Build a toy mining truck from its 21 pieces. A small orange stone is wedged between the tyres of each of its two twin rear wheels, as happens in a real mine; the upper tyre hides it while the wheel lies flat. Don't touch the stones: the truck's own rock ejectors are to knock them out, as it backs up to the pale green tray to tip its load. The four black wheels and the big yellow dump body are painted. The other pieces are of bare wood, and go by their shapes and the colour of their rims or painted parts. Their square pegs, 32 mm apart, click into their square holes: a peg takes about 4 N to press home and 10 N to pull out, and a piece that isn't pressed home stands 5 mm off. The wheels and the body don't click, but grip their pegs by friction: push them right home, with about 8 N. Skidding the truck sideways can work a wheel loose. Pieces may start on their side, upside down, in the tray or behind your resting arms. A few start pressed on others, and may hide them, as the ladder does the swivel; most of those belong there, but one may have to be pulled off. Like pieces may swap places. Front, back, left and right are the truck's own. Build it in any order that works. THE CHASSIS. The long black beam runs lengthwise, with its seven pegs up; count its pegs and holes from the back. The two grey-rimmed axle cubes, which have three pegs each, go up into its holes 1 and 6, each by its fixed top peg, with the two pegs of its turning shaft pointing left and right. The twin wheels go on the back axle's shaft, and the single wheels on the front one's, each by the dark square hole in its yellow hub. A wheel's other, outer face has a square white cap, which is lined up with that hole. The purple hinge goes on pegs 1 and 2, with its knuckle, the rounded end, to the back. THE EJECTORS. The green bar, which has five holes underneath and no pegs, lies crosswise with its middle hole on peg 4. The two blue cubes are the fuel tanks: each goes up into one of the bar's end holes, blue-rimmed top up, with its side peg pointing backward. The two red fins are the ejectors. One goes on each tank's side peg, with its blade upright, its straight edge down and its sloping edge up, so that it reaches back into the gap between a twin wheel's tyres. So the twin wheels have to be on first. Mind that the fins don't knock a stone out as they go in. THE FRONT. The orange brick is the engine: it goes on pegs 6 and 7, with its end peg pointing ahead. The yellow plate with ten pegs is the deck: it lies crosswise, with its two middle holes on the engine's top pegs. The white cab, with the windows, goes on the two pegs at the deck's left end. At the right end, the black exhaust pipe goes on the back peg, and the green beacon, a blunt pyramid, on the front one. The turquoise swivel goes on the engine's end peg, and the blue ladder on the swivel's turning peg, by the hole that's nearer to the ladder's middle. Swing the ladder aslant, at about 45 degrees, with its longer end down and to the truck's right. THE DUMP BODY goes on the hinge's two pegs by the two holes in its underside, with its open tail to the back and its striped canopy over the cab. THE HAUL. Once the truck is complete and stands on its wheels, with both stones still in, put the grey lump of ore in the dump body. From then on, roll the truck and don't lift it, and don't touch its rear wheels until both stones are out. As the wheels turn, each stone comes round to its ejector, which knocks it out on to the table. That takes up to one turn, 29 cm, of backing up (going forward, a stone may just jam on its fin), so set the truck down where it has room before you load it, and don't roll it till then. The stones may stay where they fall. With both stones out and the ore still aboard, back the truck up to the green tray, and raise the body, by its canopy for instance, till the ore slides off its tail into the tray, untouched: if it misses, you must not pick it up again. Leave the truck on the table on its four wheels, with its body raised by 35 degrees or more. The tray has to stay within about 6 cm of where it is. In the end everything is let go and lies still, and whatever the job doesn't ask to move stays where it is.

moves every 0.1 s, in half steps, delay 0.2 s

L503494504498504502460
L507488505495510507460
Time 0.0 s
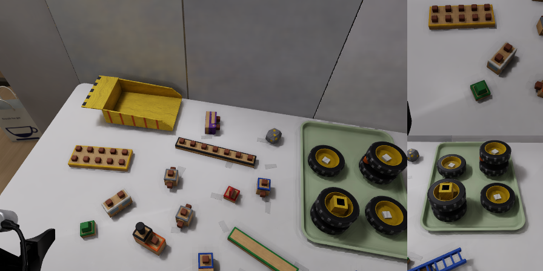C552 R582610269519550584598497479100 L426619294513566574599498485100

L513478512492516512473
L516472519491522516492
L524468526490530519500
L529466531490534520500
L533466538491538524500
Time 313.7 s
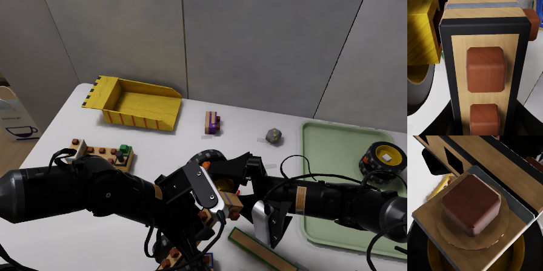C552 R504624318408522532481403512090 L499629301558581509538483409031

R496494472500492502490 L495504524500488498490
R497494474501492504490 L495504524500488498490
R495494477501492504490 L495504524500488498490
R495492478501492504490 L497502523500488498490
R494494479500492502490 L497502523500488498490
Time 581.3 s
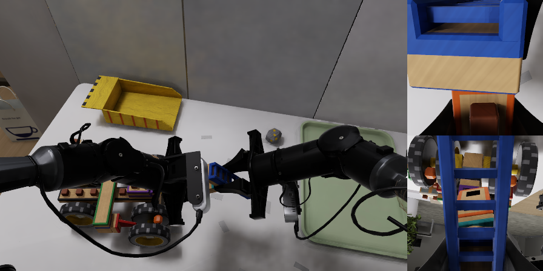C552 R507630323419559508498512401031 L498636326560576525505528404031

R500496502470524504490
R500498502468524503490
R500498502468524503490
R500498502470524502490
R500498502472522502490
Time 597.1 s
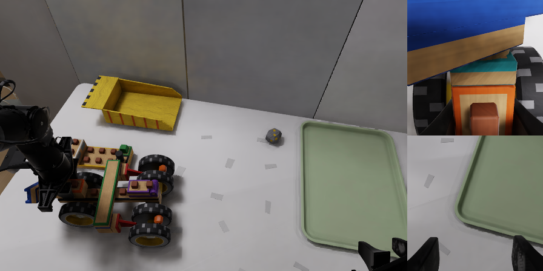C552 R569622292497572569600496508051 L428649329502600499501501600031

L500506498
L500508498
L499510496498500500490
L499514494
L499516494
L498518492496500501490
L498520492
L500522490
L499524488494500499490
L499524488492500500490
L498520488494500499490
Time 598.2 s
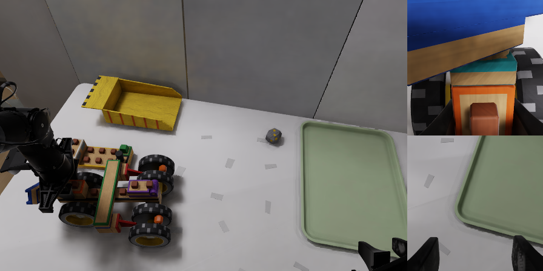C552 R569622292497572569600496508051 L428650329502600500501500600031

L498520488494500499490
L498520488494500501490
L499520488494500501490
L499520488494500499490
L498520488494500499490
L498520488494500499490
L499520488494500499490
L499520488494500501490
L499520488494500501490
L498520488494500499490
L498520488494500499490
L498520488494500499490
L499520488494500501490
L499518488494500501490
L498520488494500499490
L498520488494500499490
L499508494496500501490
L500498500500500500490
L500498498500500500514
L500500498500500500506
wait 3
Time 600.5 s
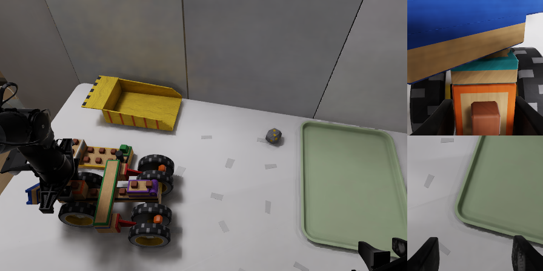C552 R569622292497572569600496508051 L428651329502600499501500600038

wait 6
L498484500
L500468498
L502440510504500499500
L504416518508502500500
L514408554522504499500
L522410585536506498500
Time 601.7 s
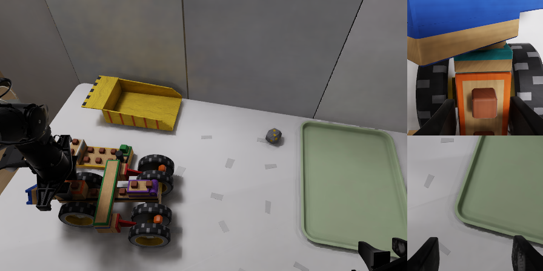C552 R569622292497572569600496508051 L428645330502600500501500600037

L530410604544508497500
L534410611546508496500
L536404613548506494540
L538402611548506494540
L539402606546508494538
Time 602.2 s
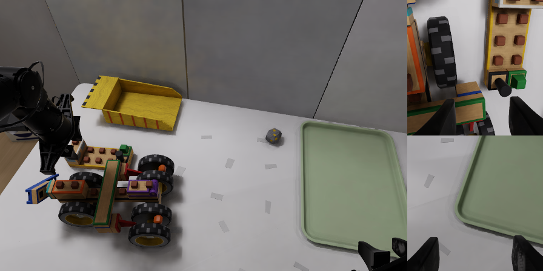C552 R569622292497572569600496508051 L433628346505597524505476597044

L542402604544508495519
L544400601542508493507
L545396599542508493500
L546392594542510495500
L546390591542512495500
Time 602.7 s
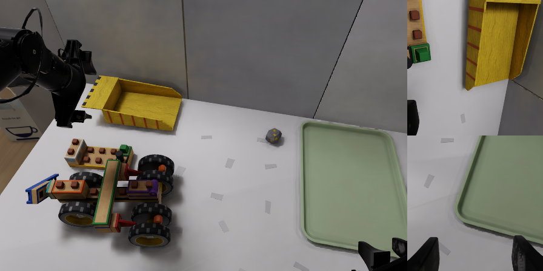C552 R569622292497572569600496508051 L440611364510587549508450586089

L547388588542514497500
L547386586545514499500
L547388586544518505500
L546388584545520509500
L536404576541524518500
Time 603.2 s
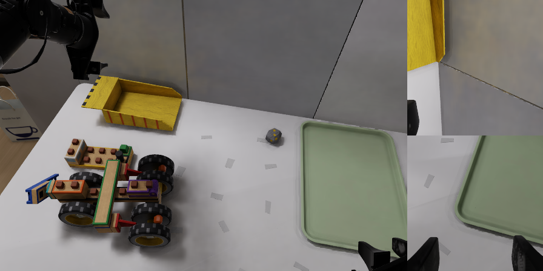C552 R569622292497572569600496508051 L450591382518570570511428569089

L531418569538526527500
L518446557532526534500
L508466549527524539500
L498488539519524541500
L492500532515524544500
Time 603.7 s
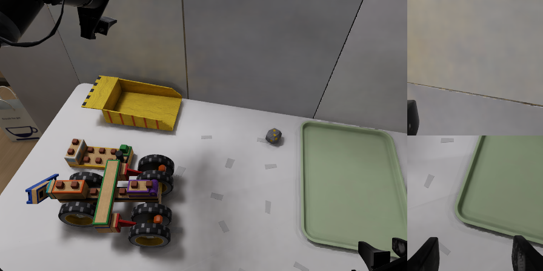C552 R569622292497572569600496508051 L456575398523552582532416544089

L487512525511524545500
L482520520508524545500
L479528515506524546500
L478532511502524547500
L477538507499524545500
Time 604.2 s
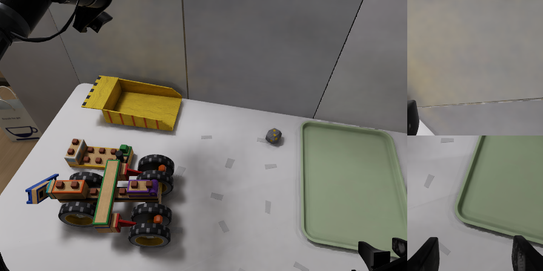C552 R569622292497572569600496508051 L455579403523554581562428531089

L477548505497524546500
L476552501495526544500
L475554499495528544500
L474556495493530542500
L474556495493530542500
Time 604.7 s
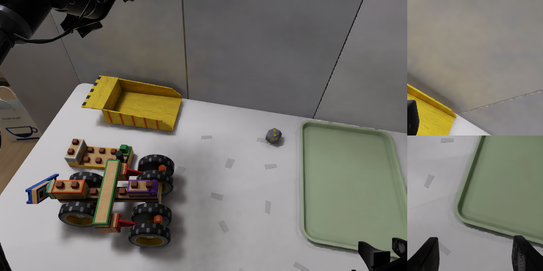C552 R569622292497572569600496508051 L451588403519562576585451518089

L474556493492530540500
L474556491492530539500
L473556487492532539500
L473556487489534537500
L474554485489536537500
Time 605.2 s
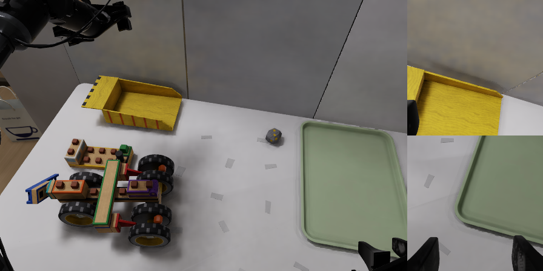C552 R569622292497572569600496508051 L446599401517571568597477500089

L476556483489536535500
L475556481489538533500
L475556481490538531500
L475554481490538531500
L477554478490540529500
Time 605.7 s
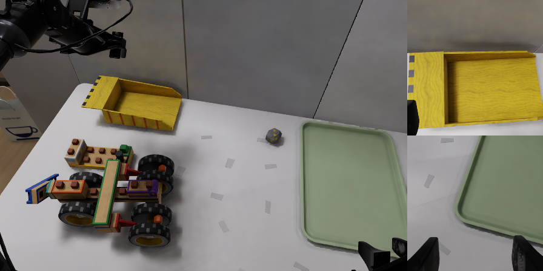C552 R569622292497572569600496508051 L441609398515579559598497479089

L477552476489540527500
L476552474487542527500
L478552474487542525500
L480552472488544523500
L480552472488544521500
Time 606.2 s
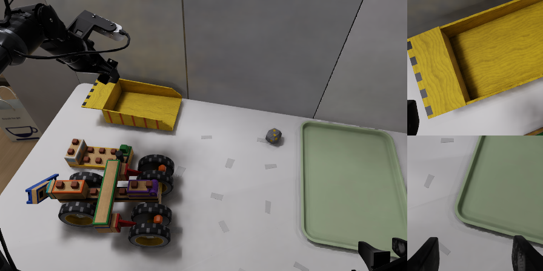C552 R569622292497572569600496508051 L436620393514587548585514449089

L479550470488546519500
L481550469487546517500
L481550467487546517500
L482548465489546515500
L482548463488548513500
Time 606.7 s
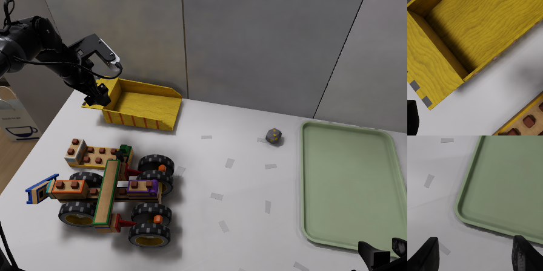C552 R569622292497572569600496508051 L432630387515592536562519424089

L484546461488548511500
L484546461488548509500
L485546458487548507500
L485548456485550505500
L486546452484548501500
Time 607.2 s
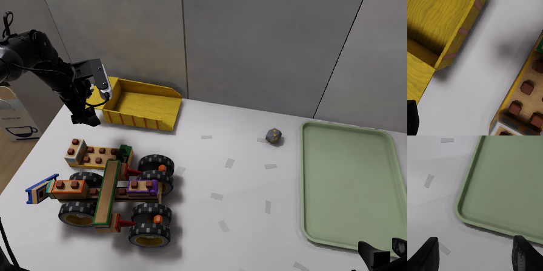C552 R569622292497572569600496508051 L429639381517596524533518407089

L486544452484546499500
L488540453485540497500
L489534457487532497500
L493526467489522496500
L497522474491518496500
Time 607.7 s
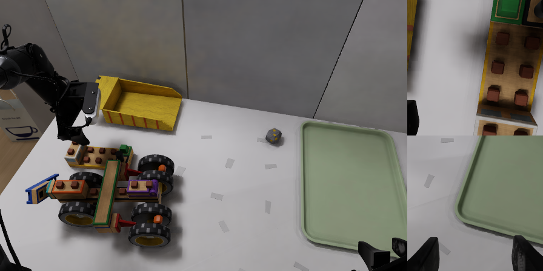C552 R569622292497572569600496508051 L426646374520597511505510401089

L498522480493514495500
L500522482493512495500
L498520482493510497500
L501520485495506497500
L502520489495504497500
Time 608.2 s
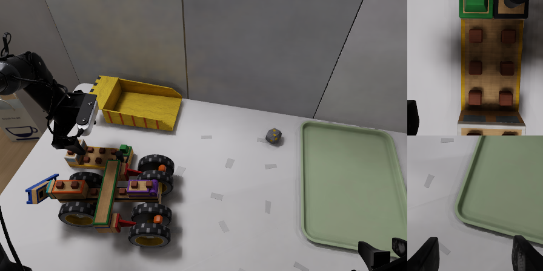C552 R569622292497572569600496508051 L425651369523597503492505400089

L502520491
L499516496
L500510498
L500506500
hold
